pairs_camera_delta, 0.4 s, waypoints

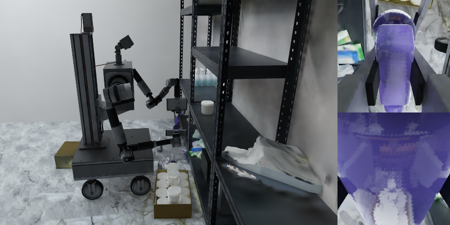R 60 149 1986, 3 0 100, 100 1 -3, 54. L 60 51 1954, -1 94 34, -99 4 -12, 18. Camera 1241, 0 -94 -34

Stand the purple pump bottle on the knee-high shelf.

R: rotation rx=+0.0 ry=-0.1 rz=+0.0 grip=-30 | L: position x=+0 y=+0 z=+0 rotation rx=+0.0 ry=+0.0 rz=-0.1 grip=+39
